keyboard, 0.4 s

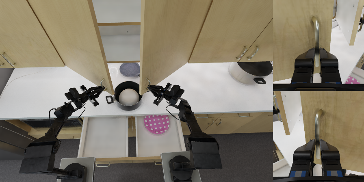R 72 758 512, -80 4 60, 60 -1 80, 8. L -208 757 508, 76 2 65, 65 0 -76, 8. Camera 1179, -1 84 54, 100 1 0

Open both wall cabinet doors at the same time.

R> d34 r1 s31 e1 x8 L> a33 r1 s33 q1 x8
